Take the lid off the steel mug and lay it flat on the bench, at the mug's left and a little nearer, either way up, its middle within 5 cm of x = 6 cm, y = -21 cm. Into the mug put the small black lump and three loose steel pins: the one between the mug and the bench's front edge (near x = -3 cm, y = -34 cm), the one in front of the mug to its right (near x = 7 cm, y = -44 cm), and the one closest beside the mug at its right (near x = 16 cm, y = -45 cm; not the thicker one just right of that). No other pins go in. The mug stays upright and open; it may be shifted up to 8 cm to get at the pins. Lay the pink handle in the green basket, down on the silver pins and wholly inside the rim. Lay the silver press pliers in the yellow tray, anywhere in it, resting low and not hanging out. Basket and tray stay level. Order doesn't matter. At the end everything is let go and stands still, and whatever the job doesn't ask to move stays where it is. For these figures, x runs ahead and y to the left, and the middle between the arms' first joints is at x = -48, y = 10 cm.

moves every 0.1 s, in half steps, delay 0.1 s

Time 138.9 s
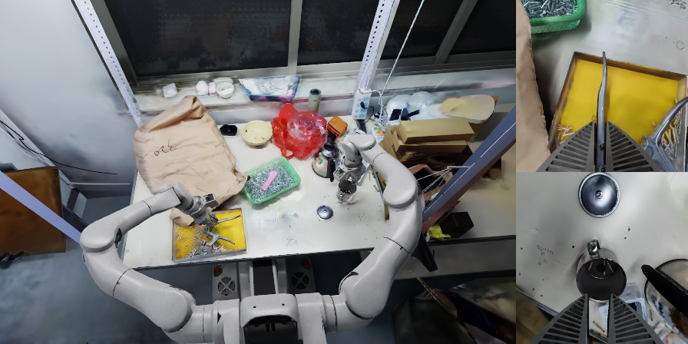C556 R598812444519597514437501578025e602706353 L444829403533594512535499406011e386698332

L490498504e492508492
L486506496500502500490
L484506494
L488504498
L494502500
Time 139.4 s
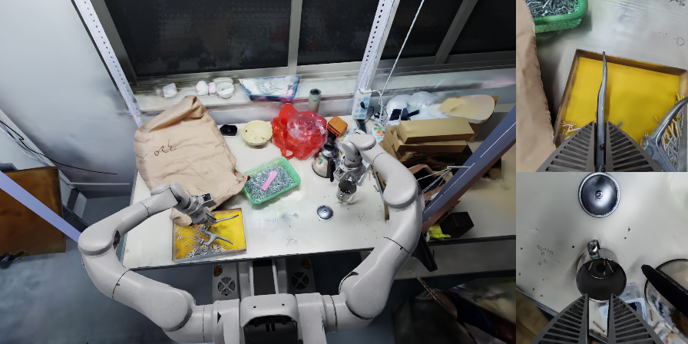C556 R598812444519597514437501578025e602706353 L442829403534593512533500406011e385699331

hold
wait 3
L488516498
L482526496
L486526494
L494522498
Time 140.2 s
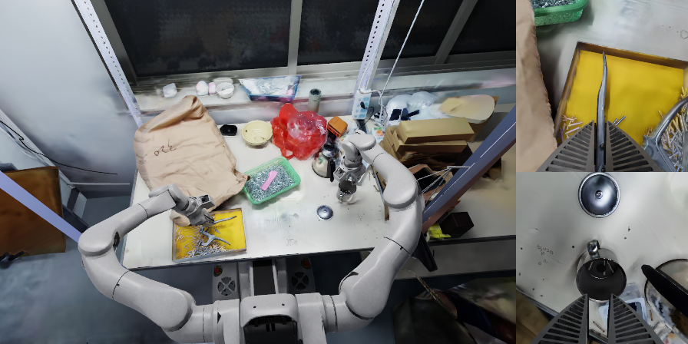C556 R598812444519597514437501578025e602706353 L440832403534593512533500406011e385701331

L496522500
L498520500
L500512500
L500510502
L498512502
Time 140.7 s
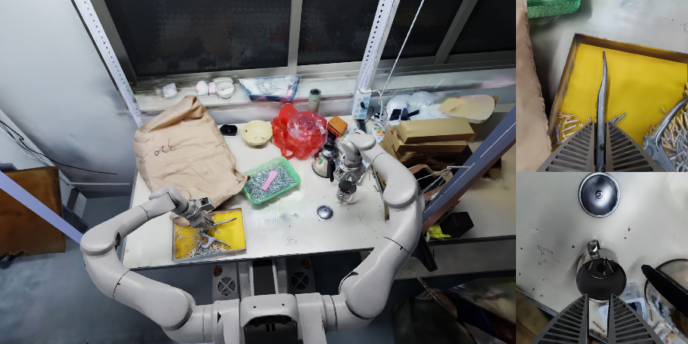C556 R598812444519597514437501578025e602706353 L439836403534593512533500406011e385703331

L498514502
L500512502
L500510502
L500508502
L500506502
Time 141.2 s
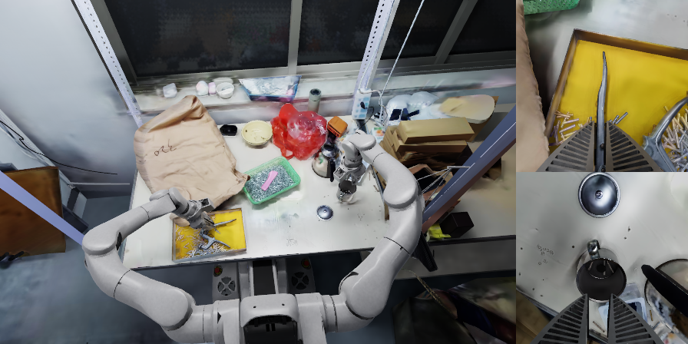C556 R598812444519597514437501578025e602706353 L439838403534593512533500406011e385704332

L500504502
hold
hold
hold
hold
hold
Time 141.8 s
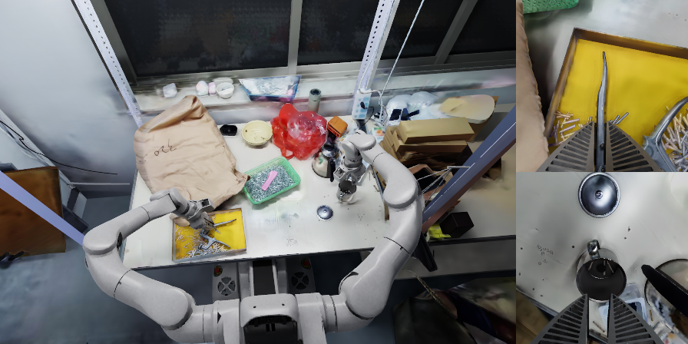C556 R598812444519597514437501578025e602706353 L439839403534593512533500406011e386704332

L500502500500500500522
L500500500500500500522
L500500500500500500517
hold
hold
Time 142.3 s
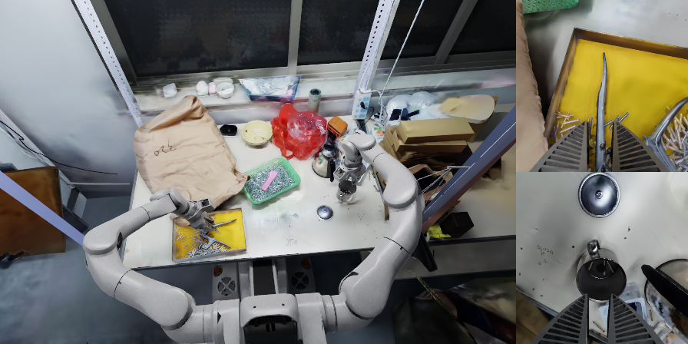C556 R598812444519597514437501578025e602706353 L439839403534593512533500406030e385704332

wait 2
L498476500
L496452498
L498422484
L499404470
L501408464
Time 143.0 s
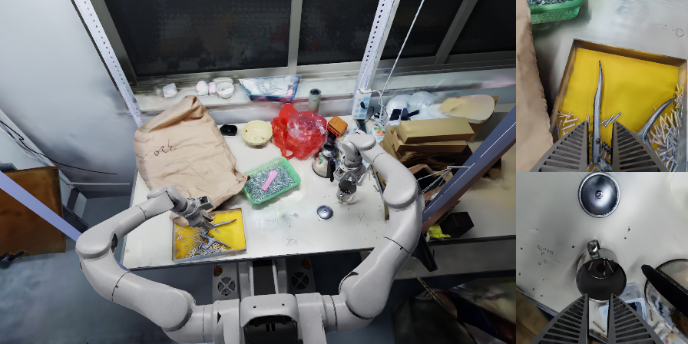C556 R598812444519597514437501578025e602706353 L439829400534593512533500406030e383700328

L501420464
L501442470
L499458478
L500472484
L500478488
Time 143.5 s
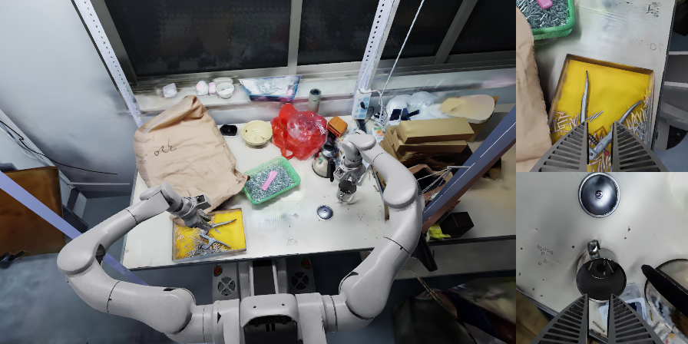C556 R598812444519597514437501578025e602706353 L440813393534593512533500406030e378694317

L500488492
L498496496
L498498496
L500498496
hold
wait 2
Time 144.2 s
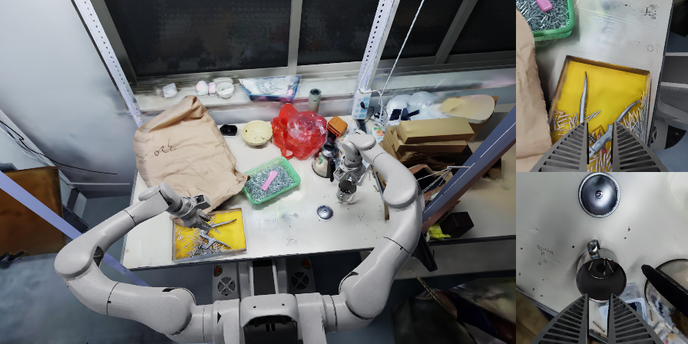C556 R598812444519597514437501578025e602706353 L440812392534593512533500406030e378694315

hold
hold
hold
hold
hold
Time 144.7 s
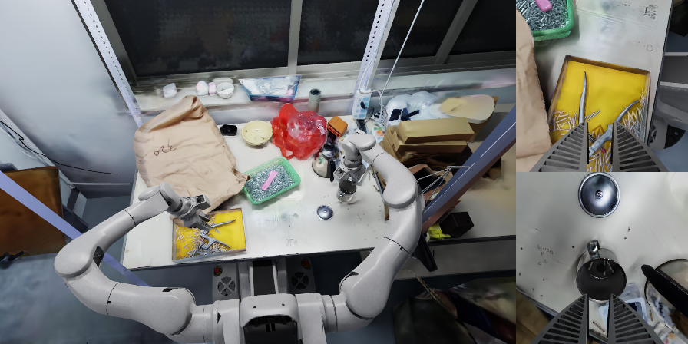C556 R598812444519597514437501578025e602706353 L440811392534593512533500406030e378694315

hold
hold
hold
hold
hold
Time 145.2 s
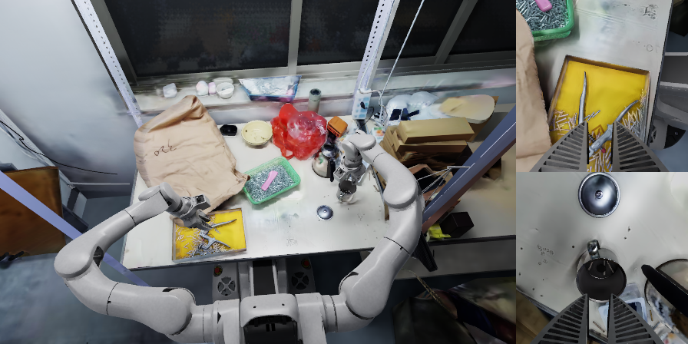C556 R598812444519597514437501578025e602706353 L440811392534593512533500406030e378694315

done
